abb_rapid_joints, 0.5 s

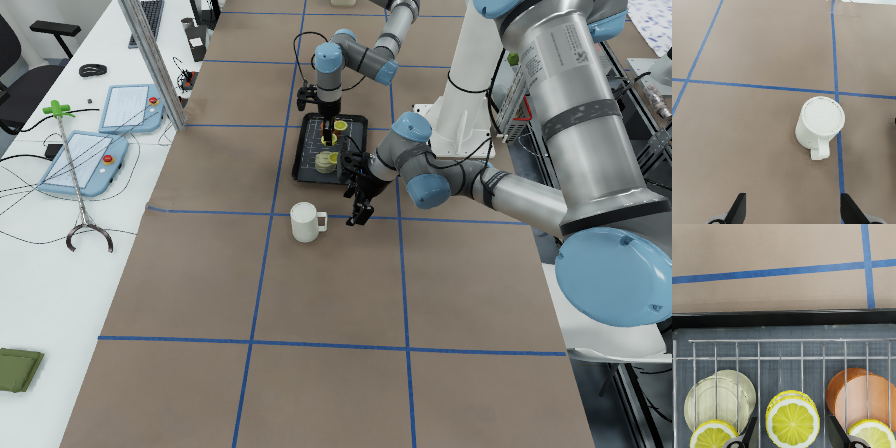R joints 25 -25 65 -88 107 76, 431 106 62, 0 0 -100, -7 -100 0, 68. L joints -32 -66 -128 -125 -88 -73, 366 501 177, 42 4 -91, 8 -100 0, 87. Camera 374 1111 1008, 2 -56 -83, -100 -3 0
T_ROB_R: MoveAbsJ [25.0,-25.3,64.8,-87.7,107.0,76.3], vmax, fine, tool0;
T_ROB_R: g_MoveTo 68.2;
T_ROB_L: MoveAbsJ [-32.5,-65.7,-128.1,-125.5,-87.6,-72.6], vmax, fine, tool0;
T_ROB_L: g_MoveTo 87.4;

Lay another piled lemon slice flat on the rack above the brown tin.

T_ROB_R: MoveAbsJ [25.1,-25.3,64.7,-87.7,107.0,76.2], vmax, fine, tool0;
T_ROB_R: g_MoveTo 32.8;
T_ROB_L: g_MoveTo 87.6;
